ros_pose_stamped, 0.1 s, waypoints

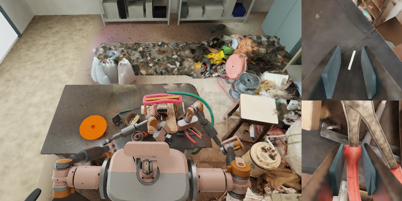R 434 -247 72, 1 0 -100, 35 -94 0, 19. L 362 -129 18, -29 -51 -81, -87 49 0, 24. Camera -164 -36 1345, 57 4 -82, 2 -100 -3
right_pose: {position: {x: 0.4338, y: -0.2469, z: 0.0716}, orientation: {x: 0.984, y: 0.180, z: 0.003, w: 0.000}}
right_gripper: {position: 0.0186}
left_pose: {position: {x: 0.3620, y: -0.1295, z: 0.0182}, orientation: {x: 0.482, y: -0.820, z: 0.155, w: 0.268}}
left_gripper: {position: 0.0237}

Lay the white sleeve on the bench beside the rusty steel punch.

right_pose: {position: {x: 0.4334, y: -0.2443, z: 0.0720}, orientation: {x: 0.984, y: 0.181, z: 0.003, w: -0.002}}
right_gripper: {position: 0.0000}
left_pose: {position: {x: 0.3600, y: -0.1313, z: 0.0160}, orientation: {x: 0.482, y: -0.820, z: 0.153, w: 0.269}}
left_gripper: {position: 0.0216}
